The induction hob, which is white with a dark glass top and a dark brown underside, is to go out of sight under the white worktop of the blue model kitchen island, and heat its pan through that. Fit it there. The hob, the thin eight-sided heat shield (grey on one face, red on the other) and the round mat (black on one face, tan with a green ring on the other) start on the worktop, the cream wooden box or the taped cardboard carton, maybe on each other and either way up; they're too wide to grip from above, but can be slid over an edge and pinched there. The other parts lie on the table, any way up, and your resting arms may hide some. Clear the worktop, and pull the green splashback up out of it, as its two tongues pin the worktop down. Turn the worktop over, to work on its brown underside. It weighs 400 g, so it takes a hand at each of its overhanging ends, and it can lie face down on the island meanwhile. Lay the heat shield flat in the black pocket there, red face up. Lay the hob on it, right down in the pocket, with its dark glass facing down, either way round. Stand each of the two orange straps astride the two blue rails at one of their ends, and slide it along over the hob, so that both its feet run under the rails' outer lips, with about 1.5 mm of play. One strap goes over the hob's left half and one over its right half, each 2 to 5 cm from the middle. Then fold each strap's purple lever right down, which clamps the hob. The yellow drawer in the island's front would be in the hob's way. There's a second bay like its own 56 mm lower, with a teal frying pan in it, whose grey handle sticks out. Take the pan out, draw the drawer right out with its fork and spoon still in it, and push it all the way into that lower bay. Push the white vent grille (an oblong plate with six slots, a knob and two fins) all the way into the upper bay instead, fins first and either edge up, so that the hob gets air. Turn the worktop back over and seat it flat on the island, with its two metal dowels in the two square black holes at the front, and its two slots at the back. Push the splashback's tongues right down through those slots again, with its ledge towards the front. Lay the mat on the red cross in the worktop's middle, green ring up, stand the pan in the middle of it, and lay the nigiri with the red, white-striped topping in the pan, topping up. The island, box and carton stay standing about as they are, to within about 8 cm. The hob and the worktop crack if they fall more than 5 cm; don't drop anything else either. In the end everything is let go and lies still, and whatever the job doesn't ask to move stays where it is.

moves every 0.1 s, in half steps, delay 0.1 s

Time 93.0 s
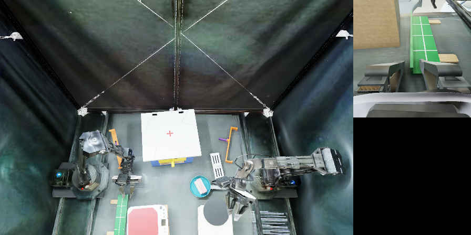C563 R562736253464535414529416454034 L441805281498542409600501498024

R492522555490518498500 L501472557503492492500
R493526556489520496500 L502468564510488487500
R493524551490518498500 L502470554510486487500
R493524556490520498500 L505474551513482481500
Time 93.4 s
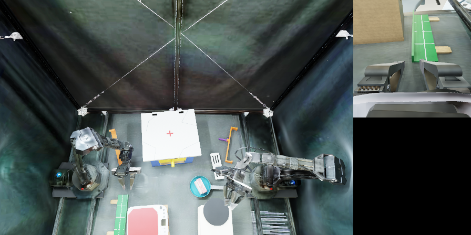C563 R559740263454531417522413456034 L441801291503545411600496502024

R491528563487520498500 L508476549516478476500
R492522549489516496500 L503482534511482482500
R492524552487518498500 L503484534513480481500
R494528558486520499500 L505480540517478477500
